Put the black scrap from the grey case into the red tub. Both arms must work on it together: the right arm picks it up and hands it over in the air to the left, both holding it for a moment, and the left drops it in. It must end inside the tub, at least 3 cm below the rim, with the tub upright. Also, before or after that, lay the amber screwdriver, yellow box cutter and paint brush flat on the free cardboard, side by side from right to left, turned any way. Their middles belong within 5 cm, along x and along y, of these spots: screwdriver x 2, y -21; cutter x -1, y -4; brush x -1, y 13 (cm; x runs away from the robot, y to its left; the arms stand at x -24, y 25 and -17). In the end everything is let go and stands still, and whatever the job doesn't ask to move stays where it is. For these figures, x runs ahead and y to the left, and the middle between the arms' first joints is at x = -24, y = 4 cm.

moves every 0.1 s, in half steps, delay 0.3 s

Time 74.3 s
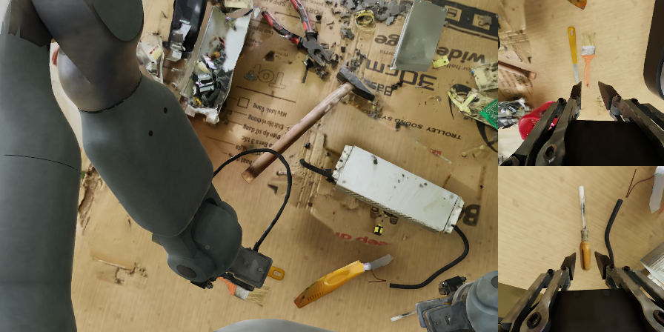C574 R589796267505600509472493596038e631659212 L484768280501600500460501409032e455617323

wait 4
R500466500
R502432500
R499400504
R491388506
R489392505
R489400505
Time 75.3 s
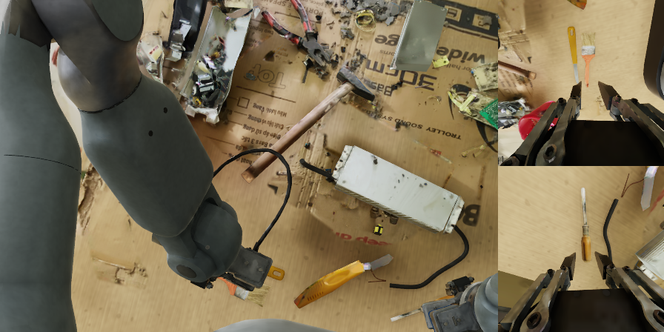C574 R591788266506600508472494596038e634654210 L483768280501600500460501409032e455617323

R490442502
R491478504e499498488
R496498499e498508492
R496500499
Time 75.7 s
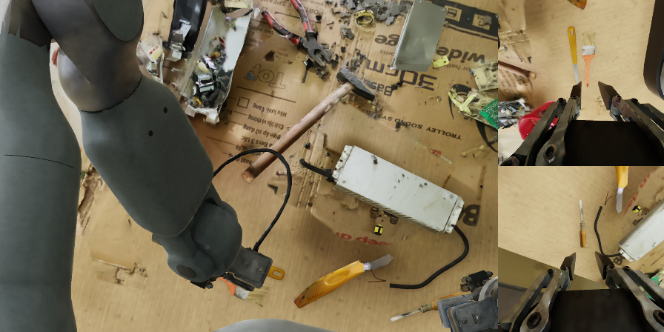C574 R590768267505599508472493596038e638643206 L483768280501600500460501409032e455617323

hold
hold
hold
hold
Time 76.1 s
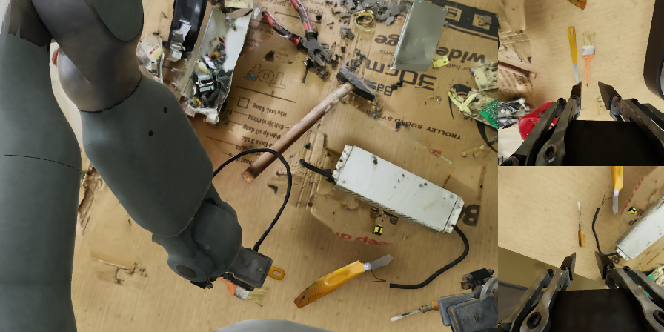C574 R590767267505599509472493596038e638643205 L483768280501600500460501409032e455617323

hold
hold
hold
hold
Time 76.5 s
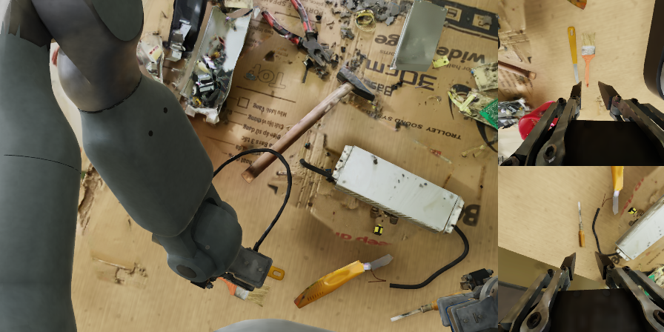C574 R590767267505600509472493596038e638643205 L483768280501600500460501409032e455617323

hold
hold
hold
hold
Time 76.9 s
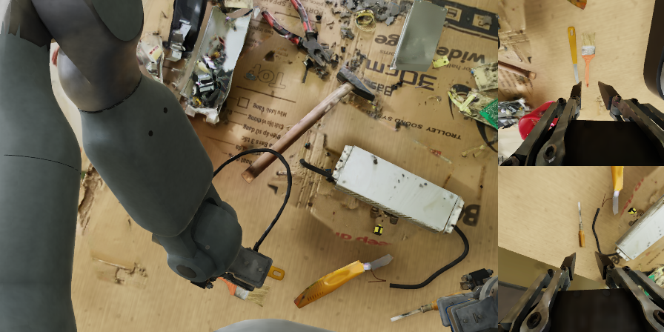C574 R590767267505600509472493596038e638643205 L483768280501600500460501409032e455617323

hold
hold
hold
hold
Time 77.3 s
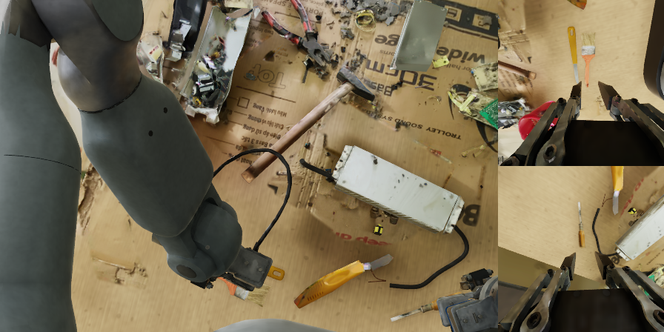C574 R590767267505600509472493596038e638643205 L483768280501600500460501409032e455617323

done
